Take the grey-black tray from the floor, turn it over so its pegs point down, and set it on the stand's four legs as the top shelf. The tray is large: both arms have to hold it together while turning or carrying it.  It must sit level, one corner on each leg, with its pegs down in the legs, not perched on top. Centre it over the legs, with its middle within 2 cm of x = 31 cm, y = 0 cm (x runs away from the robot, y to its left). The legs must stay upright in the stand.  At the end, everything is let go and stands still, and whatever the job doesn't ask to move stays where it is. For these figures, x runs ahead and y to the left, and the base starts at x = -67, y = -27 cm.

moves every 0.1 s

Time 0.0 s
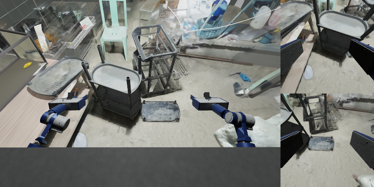C556 R594681367499565576600500501086e599634236 L403681366500566576600498502086e398634236 E500554

L503502500499501500500e501500501 B500500499
R502501499 L510505500498504502500e503500505
R501501499 L522513498495507504500e506500508
L533519495492511506500e509501512
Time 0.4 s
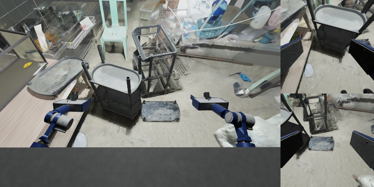C556 R594681367499565576600500501086e599634236 L410687364504571571600502493086e400634238 E500554

L542523493491515507500e512500515
L550525490490519508500e514500517
L557524485489523509500e515499520
L560522481489526510500e517498521
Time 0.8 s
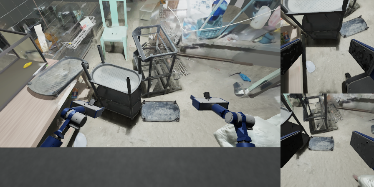C556 R594681367499565576600500501086e599634236 L433699357514583555591511461086e406633245 E500554

L562520477489529510500e519497523
L561517474489531511500e519495525
L558512472490533511500e520494525
L553507470491535511500e520493524
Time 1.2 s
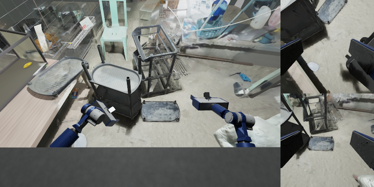C556 R594681367499565576600500501086e599634236 L459707343521593530558513420086e414632254 E500554

L546503469492535511500e519492523
L538500470493534510500e519491522
L530498473494533510500e518490520
L523495476495530509500e517490519
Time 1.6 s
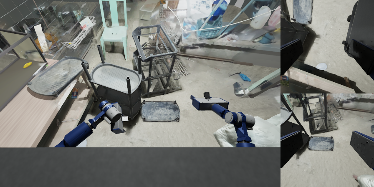C556 R594681367499565576600500501086e599634236 L473709330517598511514508401086e421628262 E500554

L517493480495527508500e515490517
L512494484496524508500e513491515
L508493489498519506500e510492511
L504494493498513504500e507495507
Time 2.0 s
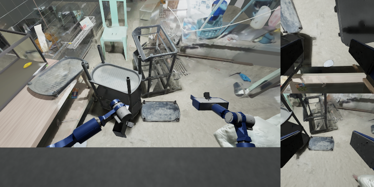C556 R594681367499565576600500501086e599634236 L479707320507600498475500403086e427625268 E500554

L502496498499507503500e505496505
L501497502e502498502
L500497503
L500497504
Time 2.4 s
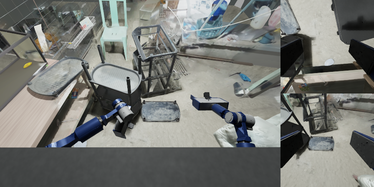C556 R594681367499565576600500501086e599634236 L479706319505600497471499404086e428624269 E500554

L500498504
L500498503
L500498504
L499499502
hold
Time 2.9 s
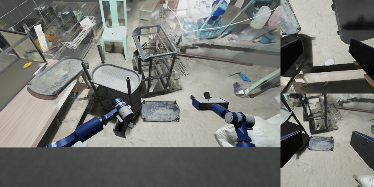C556 R594681367499565576600500501086e598634236 L480706320505600497471499404086e428624269 E500554

hold
R506502503499501499500e495500504
R519509512498504497500e482501516
R529518519495506495500e467499530
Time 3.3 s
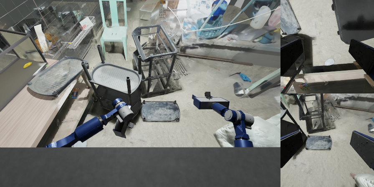C556 R600684370505567574600496498086e593633241 L479706320505600498471499404086e428624269 E500554

R524528517491506496500e455495541
R505536512487504499500e448488546
R477540506486500503500e448481547
R454535502487496507500e453477540
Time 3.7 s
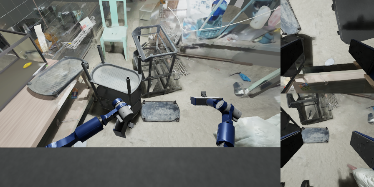C556 R599700374507580560600494496086e573628258 L480706320505600498471499404086e428624269 E500554

R447526500489493508500e463478532
R460513500494495506500e478485519
R483503500498498502500e491494506
R497500501
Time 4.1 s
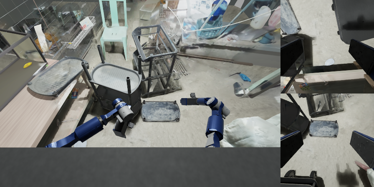C556 R585705374498585553600501503086e564623266 L479706320505600498471499404086e428624269 E500554

R500500501
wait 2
B505498500
B509496501
B513493501
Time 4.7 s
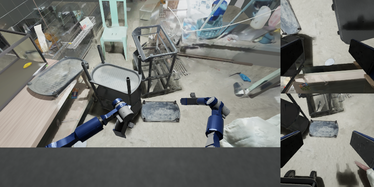C556 R585705374498585553600501503086e564623266 L479706320505600498471499404086e428624269 E500554

B516492501
B517491501
B518491502
B518491502
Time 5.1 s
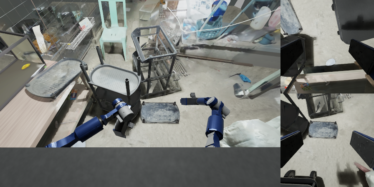C556 R585705374498585553600501503086e564623266 L479706320505600498471499404086e428624269 E500554

B518491502
B518491501
B517491502
B517491502
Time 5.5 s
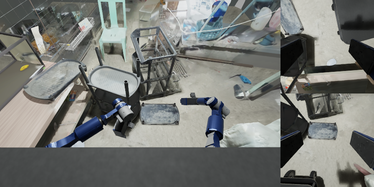C556 R585705374498585553600501503086e564623266 L479706320505600498471499404086e428624269 E500554

B517491502
B517491502
B517491502
B517491502
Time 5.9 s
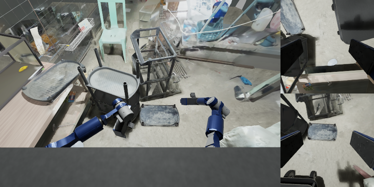C556 R585705374498585553600501503086e564623266 L479706320505600498471499404086e428624269 E500554

B517491502
B518491502
B518491502
B518491502
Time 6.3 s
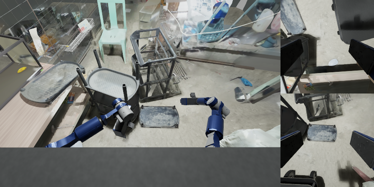C556 R585705374498585553600501503086e564623266 L479706320505600498471499404086e428624269 E500554

B517490502
B517490502
B517491502
B517491501
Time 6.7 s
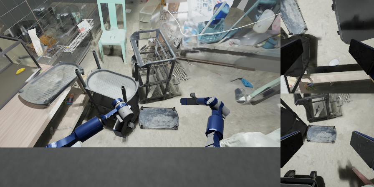C556 R585705374498585553600501503086e564623266 L480706320505600498471499404086e428624269 E500554

B518491501
B517491502
B518491502
B517491502
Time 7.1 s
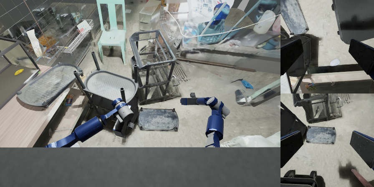C556 R585705374498585553600501503086e564623266 L479706320505600498471499404086e428624269 E500554

B517491502
B517491502
B517491502
B518491502
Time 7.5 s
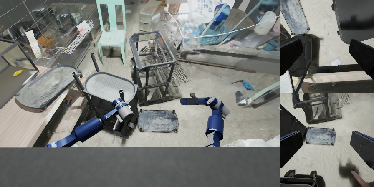C556 R585705374498585553600501503086e564623266 L479706320505600498471499404086e428624269 E500554

B518491502
B518491502
B518491502
B517491502
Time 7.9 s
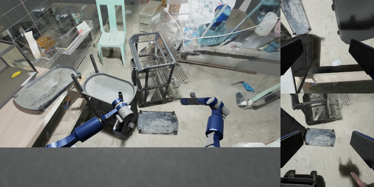C556 R585705374498585553600501503086e564623266 L479706320505600498471499404086e428624269 E500554

B517491502
B517491502
B517491502
B517491502
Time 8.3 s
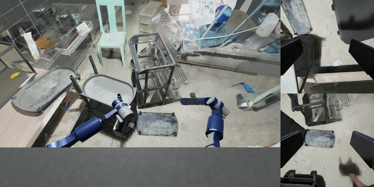C556 R585705374498585553600501503086e564623266 L480706320505600498471499404086e428624269 E500554

B517491502
B517491501
B517491501
B518491502
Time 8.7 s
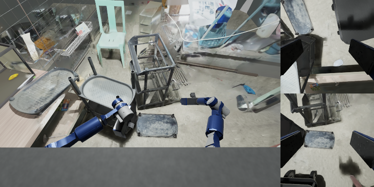C556 R585705374498585553600501503086e564623266 L480706320505600498471499404086e428624269 E500554

B518491502
B518490502
B517490502
B517490502
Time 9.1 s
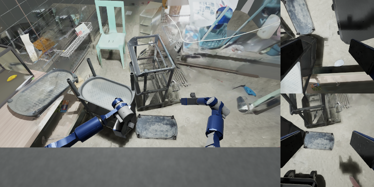C556 R585705374498585553600501503086e564623266 L480706320505600498471499404086e428624269 E500554

B517491502
B517491502
B517491502
B517491502
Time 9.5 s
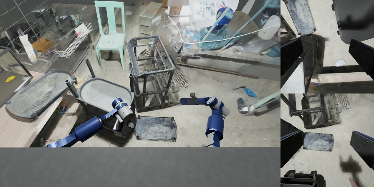C556 R585705374498585553600501503086e564623266 L479706320505600498471499404086e428624269 E500554

B517491502
B518491502
B518491502
B518491502
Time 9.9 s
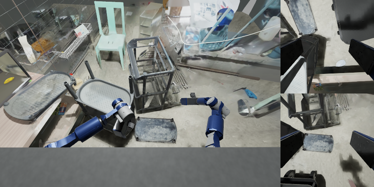C556 R585705374498585553600501503086e564623266 L479706320505600498471499404086e428624269 E500554

B517491502
B517491502
B517491502
B517491502
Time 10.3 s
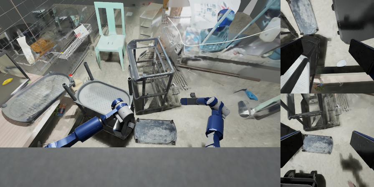C556 R585705374498585553600501503086e564623266 L479706320505600498471499404086e428624269 E500554

B517491501
B517491502
B517491502
B518491502
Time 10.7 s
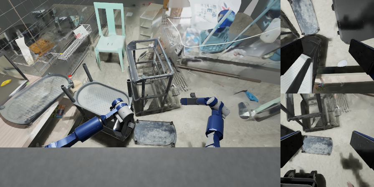C556 R585705374498585553600501503086e564623266 L479706320505600498471499404086e428624269 E500554

B518491502
B518491502
B517490502
B517490502
